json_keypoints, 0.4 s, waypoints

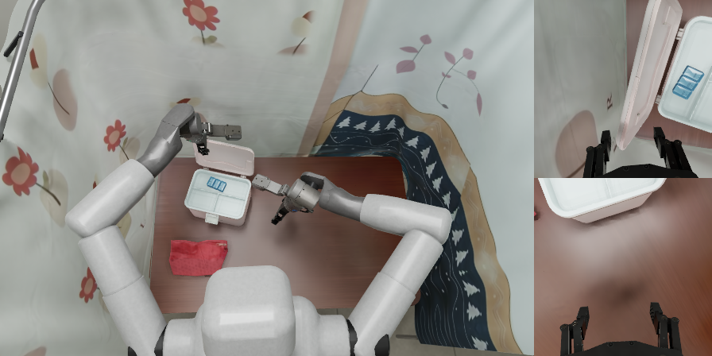R 396 -79 179, 13 22 -97, 87 -50 0, 71. L 599 162 306, 31 -8 -95, -95 -4 -31, 53. Camera 30 -14 1355, 38 -2 -92, -3 -100 1
{"right": {"points": [381.0, -105.4, 294.7, 356.6, -56.3, 178.6, 435.9, -101.5, 178.7]}, "left": {"points": [561.9, 170.6, 419.4, 564.2, 160.2, 294.4, 633.7, 162.9, 316.8]}}

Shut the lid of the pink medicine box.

{"right": {"points": [381.1, -105.5, 294.6, 356.1, -56.0, 178.6, 436.4, -101.8, 178.6]}, "left": {"points": [564.1, 167.9, 374.9, 564.7, 159.0, 249.7, 635.5, 161.4, 271.8]}}
